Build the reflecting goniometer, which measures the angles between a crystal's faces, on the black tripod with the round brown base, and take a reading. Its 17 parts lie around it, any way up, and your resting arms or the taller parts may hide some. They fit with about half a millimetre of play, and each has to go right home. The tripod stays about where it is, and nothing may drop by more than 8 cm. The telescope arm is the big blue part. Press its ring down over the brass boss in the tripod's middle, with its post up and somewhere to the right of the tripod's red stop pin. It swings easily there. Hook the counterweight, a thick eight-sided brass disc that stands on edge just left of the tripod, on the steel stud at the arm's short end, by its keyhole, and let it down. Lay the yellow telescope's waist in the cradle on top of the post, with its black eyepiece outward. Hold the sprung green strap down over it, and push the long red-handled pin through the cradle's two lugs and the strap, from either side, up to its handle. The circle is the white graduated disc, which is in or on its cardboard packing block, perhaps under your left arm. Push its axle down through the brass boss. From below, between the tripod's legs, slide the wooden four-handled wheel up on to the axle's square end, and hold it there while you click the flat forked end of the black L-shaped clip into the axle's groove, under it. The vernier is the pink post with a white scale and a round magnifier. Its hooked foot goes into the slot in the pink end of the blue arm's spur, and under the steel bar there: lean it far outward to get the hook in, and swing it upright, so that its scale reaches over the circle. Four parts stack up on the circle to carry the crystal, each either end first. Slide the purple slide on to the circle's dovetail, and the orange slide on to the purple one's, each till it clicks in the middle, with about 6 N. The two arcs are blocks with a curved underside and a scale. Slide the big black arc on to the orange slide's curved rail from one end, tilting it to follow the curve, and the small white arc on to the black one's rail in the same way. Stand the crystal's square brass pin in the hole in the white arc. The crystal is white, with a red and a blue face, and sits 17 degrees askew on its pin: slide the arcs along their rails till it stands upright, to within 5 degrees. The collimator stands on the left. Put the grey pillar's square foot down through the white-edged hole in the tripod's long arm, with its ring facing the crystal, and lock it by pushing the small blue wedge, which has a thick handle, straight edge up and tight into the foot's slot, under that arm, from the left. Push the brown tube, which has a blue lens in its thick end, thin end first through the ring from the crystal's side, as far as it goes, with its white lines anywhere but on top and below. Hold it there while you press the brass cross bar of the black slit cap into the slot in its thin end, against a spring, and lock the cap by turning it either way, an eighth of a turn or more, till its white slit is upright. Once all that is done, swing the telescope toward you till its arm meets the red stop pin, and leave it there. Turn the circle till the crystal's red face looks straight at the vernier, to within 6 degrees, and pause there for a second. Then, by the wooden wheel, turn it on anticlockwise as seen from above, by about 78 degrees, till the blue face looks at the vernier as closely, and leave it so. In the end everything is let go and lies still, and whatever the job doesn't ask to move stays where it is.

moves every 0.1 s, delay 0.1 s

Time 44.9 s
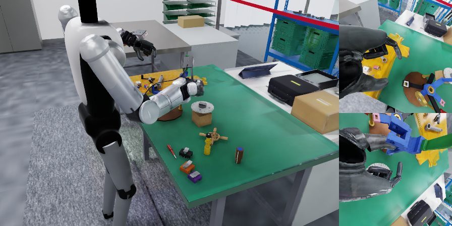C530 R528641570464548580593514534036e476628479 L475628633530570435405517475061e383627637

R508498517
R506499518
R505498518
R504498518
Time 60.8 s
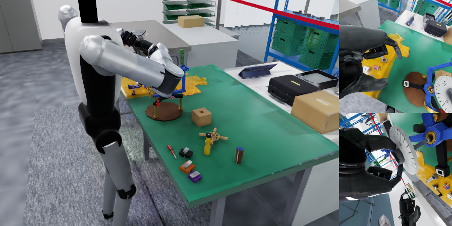C530 R496635584559576527460498592036e501602491 L475628633530570435405517475061e383627637

R501507500
R501509500
R500511500
R500511500
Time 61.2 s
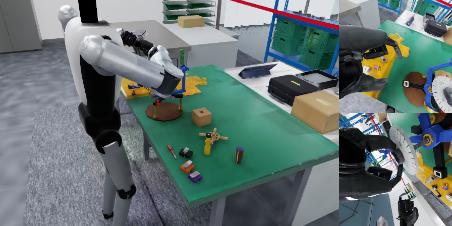C530 R496637584560576527460498592036e500603491 L475628633530570435405517475061e383627637

R500510500
R501506500
R500505500
R500505500
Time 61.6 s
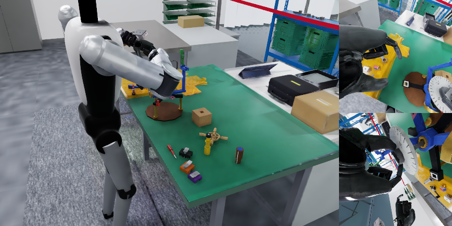C530 R496641584559576527461498592036e499604490 L475628633530570435405517475061e383627637

R500506500
R500506500
R500506500
R500505500
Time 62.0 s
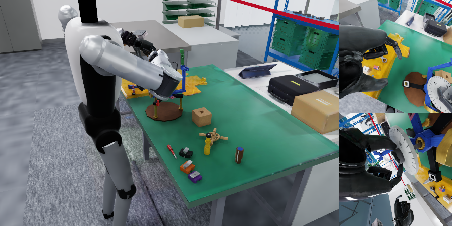C530 R496643584560576527461498592036e499605490 L475628633530570435405517475061e383627637

R500503500
hold
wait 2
R501503499500501500490
R501505498499502500490
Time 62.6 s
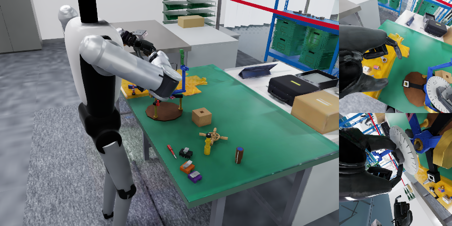C530 R496644584560576527461498592036e498605490 L475628633530570435405517475061e383627637

R501506499
R500505500
R500504500
R501503500
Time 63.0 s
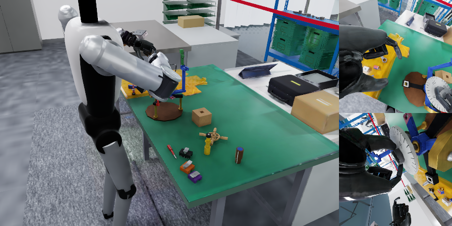C530 R496646583560576525462499593036e498606490 L475628633530570435405517475061e383627637

R501502500
R500501500
R500501500
R500502499
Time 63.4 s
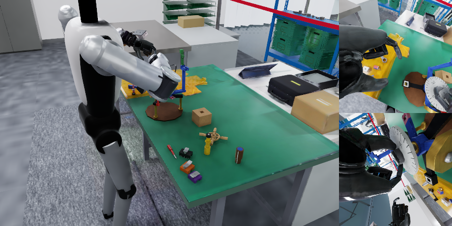C530 R496646583560576525462499593036e498606490 L475628633530570435405517475061e383627637

R500503499
R501503500
R501506500
R500508500
R500510499
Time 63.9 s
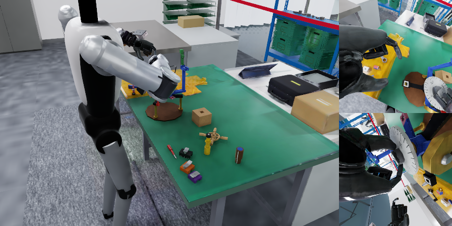C530 R496648583560576525462499593036e497607490 L475628633530570435405517475061e383627637

R500510499
R500508499
R500507500
R500507500
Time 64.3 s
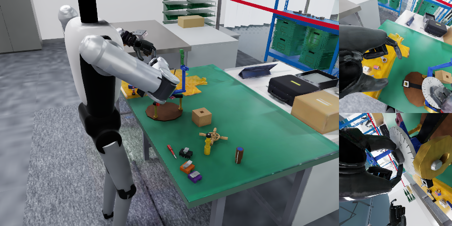C530 R496652583560576525462499593036e496608490 L475628633530570435405517475062e383627637

R500506500
R500504499
R500504499
R500505500
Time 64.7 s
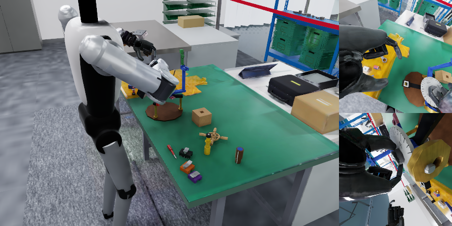C530 R496653583560576525462499593036e496609490 L475628633530570435405517475062e383627637

R500505499
R500505499
R500503499
R500502499
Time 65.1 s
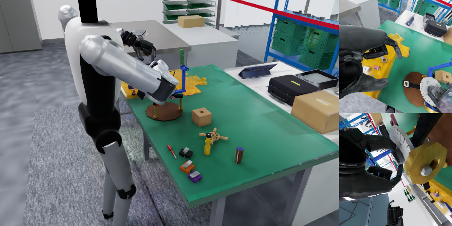C530 R496655583560576526462499593036e495609490 L475628633530570435405517475062e383627637

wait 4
R500501499500500500516
R500501500500500500516
R500501500500500500515
R501500500500500500505
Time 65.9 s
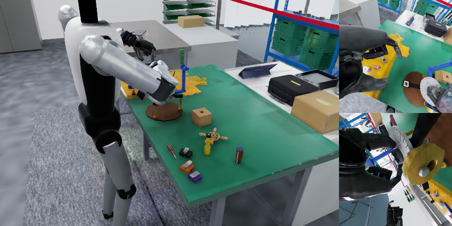C530 R496655583560576526462499593042e495609490 L475628633530570435405517475062e383627636

hold
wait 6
R500496499 L500506498497498500500
R499493499 L500512495495497500500
R499491500 L500514494495497500500
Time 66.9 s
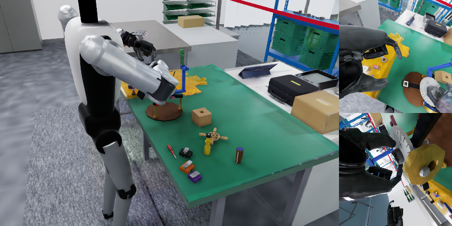C530 R496655583560576525462499593043e495609490 L475629632531568434405517473062e382628636

R499491501 L500511495496498500500
R499493501 L500509496496498500500
R498494501 L500507497497499500500
R498495500 L500506498498499500500
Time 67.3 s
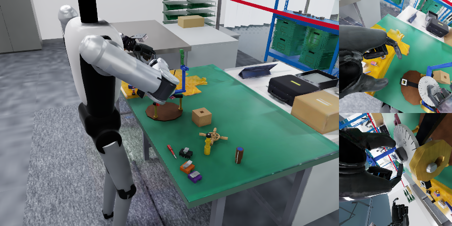C530 R496652583560576525462499593044e496608490 L475633630533564431406515470062e381630632

R498495501 L501506498498499500500
R498495501 L501506497497499500500
R498494501 L500506497
R498495501 L500505498498499500500
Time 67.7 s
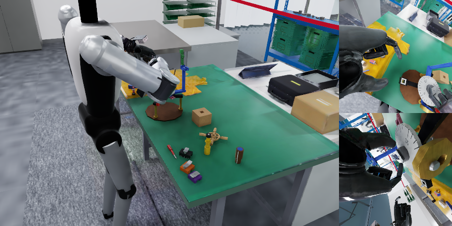C530 R496651583560576525462499593044e496608490 L475635630534562430406515468062e380630631

R499497501 L500503498
R499498501
R499498501
R499498501
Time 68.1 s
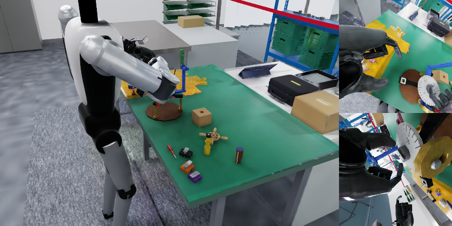C530 R496650583560576525462499593044e496608490 L475636629534561429407514467062e380631630

R499498501
R499498501
hold
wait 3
R498486495500501501515 L500513495495497500488
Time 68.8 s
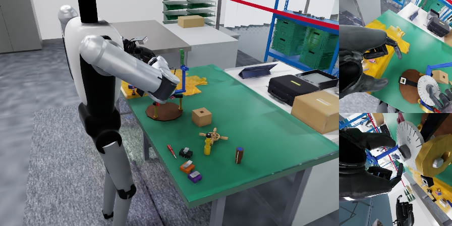C530 R496650583560576525462499593044e497607490 L475636629534561429407514467062e379631629

R497472490500502501515 L500526489490494500488
R499472491501502501509 L499528488489495501495
R504490481501505503500 L499525488490495500500
R509503470501508504500 L500526489490494500500
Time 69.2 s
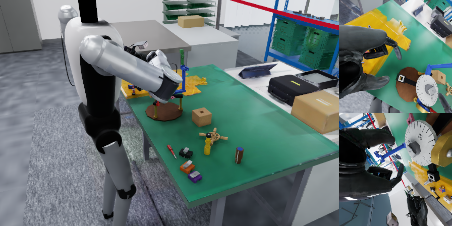C530 R495641579559577524465497594055e499606487 L475644626540553425409511459053e378633624

R512510463501510505500 L499529487489495500500
R507507476501506504500 L499518492493497500500
R507509476500506504500 L499518492493497501500
R508509471501508504500 L500522491491495500500
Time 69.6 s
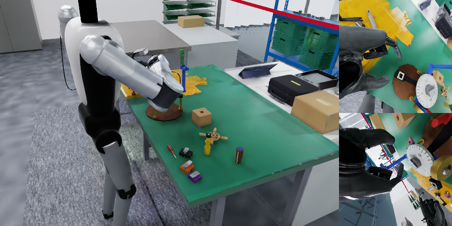C530 R498643568556580520474494596055e499610475 L475653622545543422412506452053e377635617

R511513464500510505500 L499528488489495500500
R507509476500507504500 L500518491493497500500
R507509476500507504500 L500507496497499501500
R508509470501508504500
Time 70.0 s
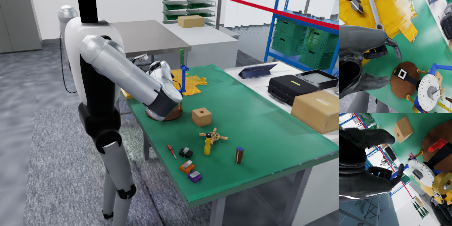C530 R501646558553583515485491599055e497612465 L475660619550535420415500447053e377636613

R511512463501509505500
R507509475500506504500
R507509475500507503500
R508509471501508504500
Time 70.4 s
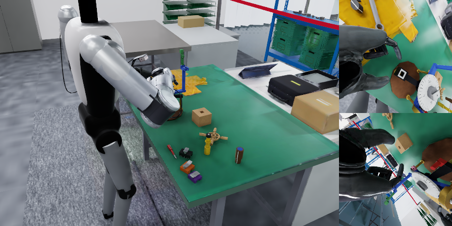C530 R504650547550586511496489599055e494613454 L475660619550535420415500447053e377636613

R510513463500510506500
R507509475500507504500
R507508476500506503500
R508509471501508504500
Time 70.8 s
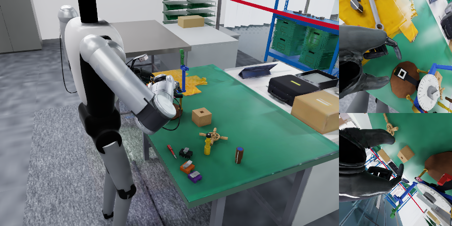C530 R506653536545589508507488599055e490613444 L475660619549534420415500447053e377636613

R511512463501510505500
R506509475500506503500
R507509475499506503500
R508509470501508505500
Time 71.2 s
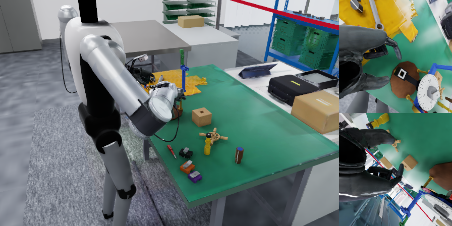C530 R509656525541591505517487598055e487610435 L475660619549534420415500447053e377636613

R511512462500510505500
R507509474499507503500
R507509474500507503500
R508510470501508505500
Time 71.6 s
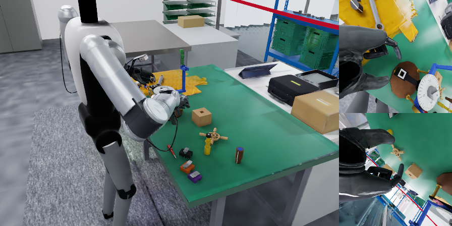C530 R512659514535594504529486595055e483606426 L475660619549534420415500447053e377636613

R511513461499510505500
R507509474499507503500e490495487
R507509474499506503500e490495488
R507511470501508505500
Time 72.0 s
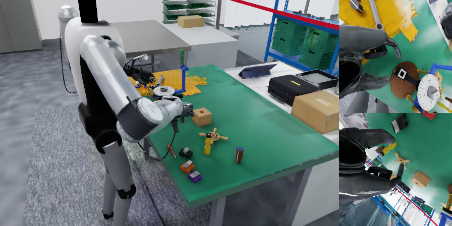C530 R515662504530595501539487591055e480603421 L475660619549534420415500447053e377636613

R510513462500510506500
R506509474499506504500
R507508474499506503500
R508509470501508504500
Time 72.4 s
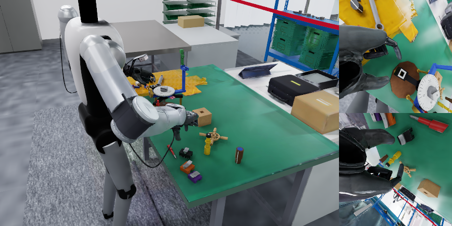C530 R518665493524597499548489587055e477599416 L475660619549534420415500447053e377636613

R510512462500510505500
R506509474499506504500
R506509474499506504500
R508510470501508505500
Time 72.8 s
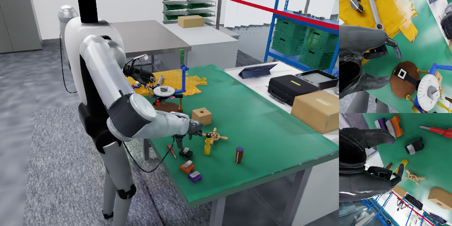C530 R521668482518598499558491581055e476596413 L475660619549534420415500447053e377636613

R510512462500509505500
R506508475499506503500
R506508475499506503500
R508509470501508505500
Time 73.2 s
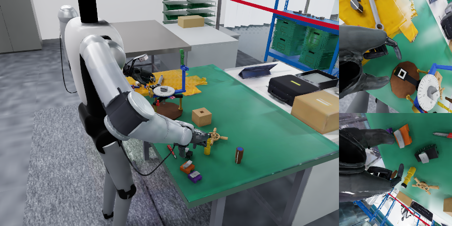C530 R524672471512599499566493575056e475594411 L475660619549534420415500447053e377636613

R509511464500509505500
R506508475500506503500
R505506479500505503500
R505506480500505503500
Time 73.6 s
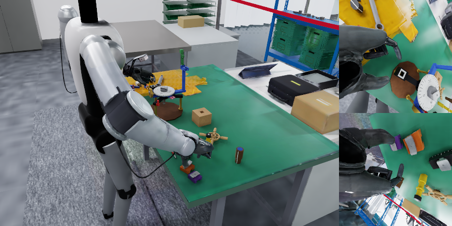C530 R527675461506600500573496568056e474593411 L475660619549534420415500447053e377636613

R505506481499505502500
R503505485500504502500
R502504489500503502500
R502504490
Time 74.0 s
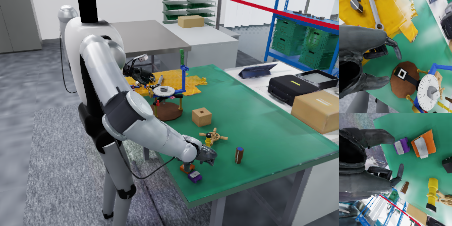C530 R529676454503600500577498563056e474593410 L475660619549534420415500447053e377636613

R501503492500502501500
R502503493
R501503494500501501500
R501502495500502501500
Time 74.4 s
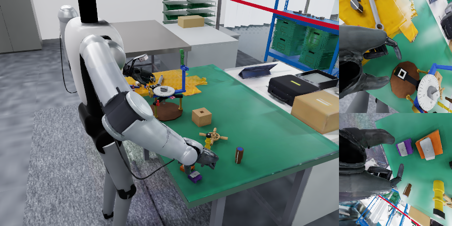C530 R529677451501600500579499562056e474593411 L475660619549534420415500447053e377636613

R501502495
R501503494
R500502496
hold
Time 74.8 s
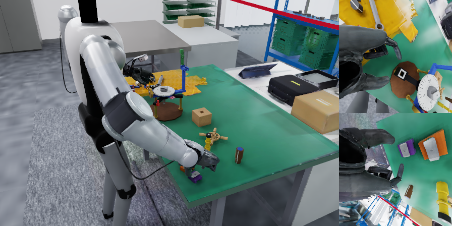C530 R530678450501600500580499561056e474593411 L475660619549534420415500447053e377636613

hold
hold
R500508500500500501491 L504504494500500500489
R500514500500500501491 L507506488500500500489
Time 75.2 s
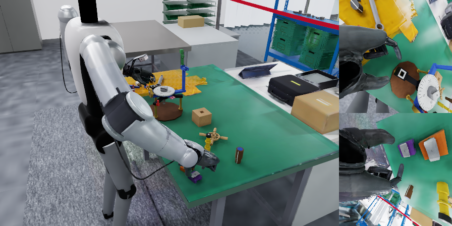C530 R530679449500600500580500561055e474595411 L475661619550534420415500447048e377636612

R500512501 L506504489500501500495
R500510501500499500500 L505504492
R500510501 L506505492
R499510501 L506504491
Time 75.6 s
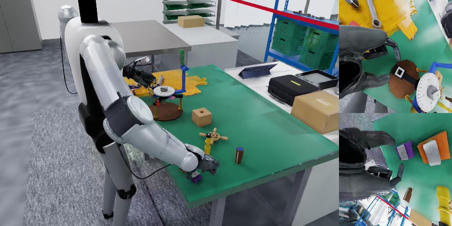C530 R530683449500600500579500561051e474598413 L477663615549534420415500448042e379636611

R499508501 L505503493
R500506501 L503503494
R500504501 L503502494
R500503500 L503502495
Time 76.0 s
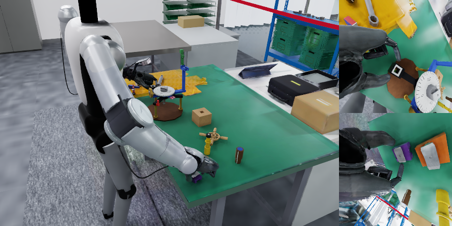C530 R530685450500600500579500561051e474600414 L479664613549534420415500448042e380636610

R500503500499499500500 L503502496
R499504500 L501501497
R499505500
R499504500
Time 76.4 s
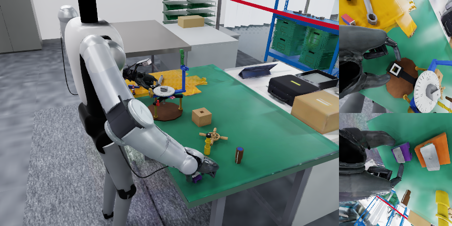C530 R530686450500600500579500562051e474601415 L480664612549534420415499448042e381636609

hold
hold
hold
hold
R500500500500500500460 L500500500500500500460
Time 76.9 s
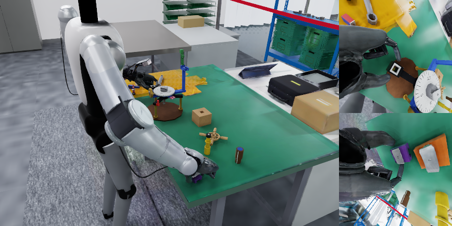C530 R530687450500600500579500562051e474602415 L480664611549534420415500448042e381636609

R500500500500500500460 L500500500500500500460
R500500500500500500469 L500500500500500500474
R500500500500500500469 L500500500500500500474
R500500500500500500469 L500500500500500500474
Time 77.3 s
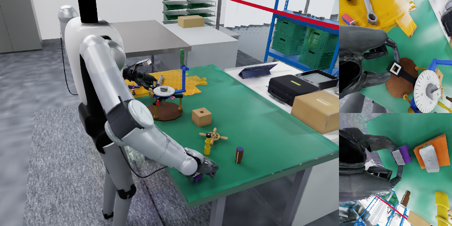C530 R530687450500600499579500562036e474601415 L480664611549534420415500448030e381636609

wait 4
R500488500
R500476500
R500469508500499499490
R497469517499497500490
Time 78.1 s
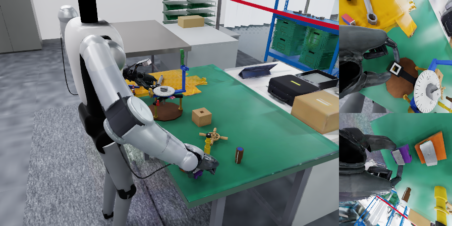C530 R530681451500600500579500562036e474597413 L480664611549534420415500448030e381636609

R495478528500496500490
R496487533500496500490
R495491537501496500490
R497494524
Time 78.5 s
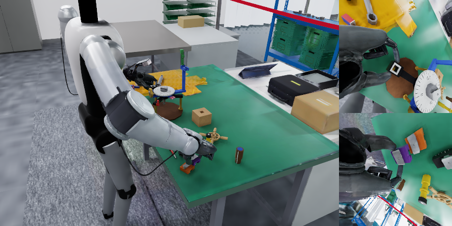C530 R528674462500600499576501566036e475593411 L480664611549534420415500448030e381636609

R497495523501497500490
R495494529500497500490
R494491539501496499490
R497494525
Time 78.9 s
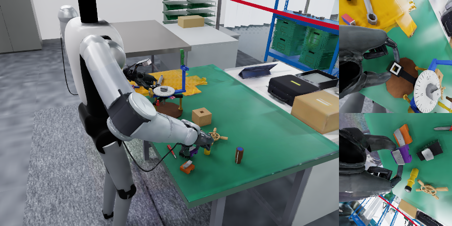C530 R526671473500600499573500569036e476596413 L480664611549534420415500448030e381636609

R497495525501497500490
R496494530500497500490
R494491539502496500490
R496494524502497500490
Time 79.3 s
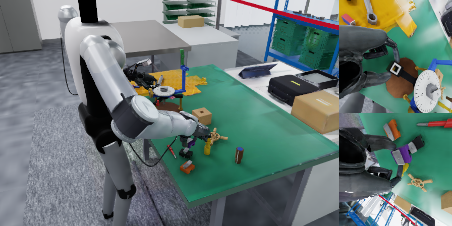C530 R525669484500600500570500572036e478599417 L480664611549534420415500448030e381636609

R497495524501497500490
R496494530500497500490
R494491540501496499490
R496494525501497499490
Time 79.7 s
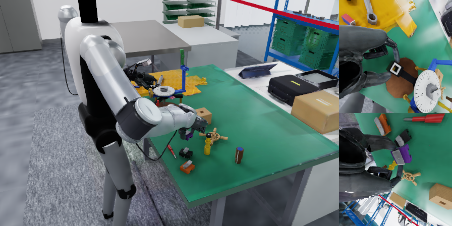C530 R523667495500600500567500574036e480604421 L480664611549534420415500448030e381636609

R496494525502497500490
R496493530500497500490
R494491538501496500490
R497493525502497500490e502513516
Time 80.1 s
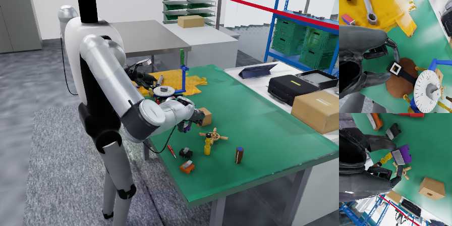C530 R521665508500600500563500578036e483609428 L480664611549534420415500448030e381636609

R497494525501497500490e502513517
R495494531500497500490
R494492538501496500490
R497494524
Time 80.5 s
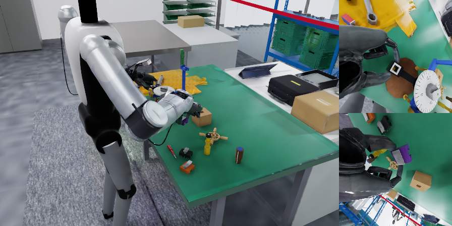C530 R520663518500600501560500580036e484613435 L480664611549534420415500448030e381636609

R497494524501498500490
R496494529500497500490
R494492538501496500490
R497494524
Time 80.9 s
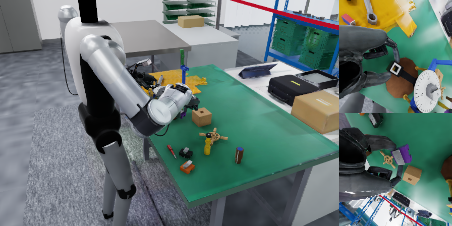C530 R518661529499600501556499583036e487616444 L480664611549534420415500448030e381636609

R497494524501498499490
R496494529500497499490
R493492538501495500490
R497494524
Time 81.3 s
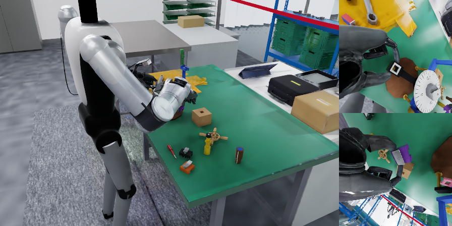C530 R516658540500600502553499585036e489618453 L480664611549534420415500448030e381636609

R497494524501498500490
R496494529500497500490
R493492538501496500490
R496494524
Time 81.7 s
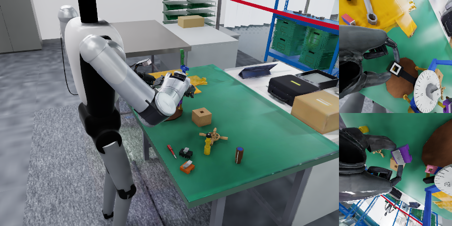C530 R515656551500600502549498587036e491618463 L480664611549534420415500448030e381636609

R495494524500497500490
R496494529500497500490
R494491536501496500490
R496494524501497500490
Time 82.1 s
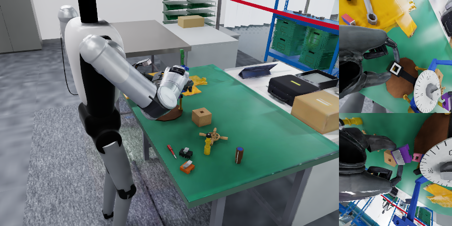C530 R513654564499600503545498589036e493617474 L480664611549534420415500448030e381636609

R497495519500497500490
R498497518
R497495519500498500490
R497496515
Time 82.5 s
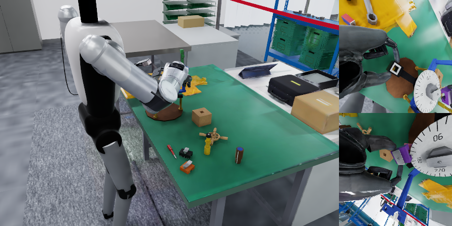C530 R512653570499600503543498590036e493615481 L480664611549534420415500448030e381636609

R498497511
R498498509501499500490
R499498508
R499498506
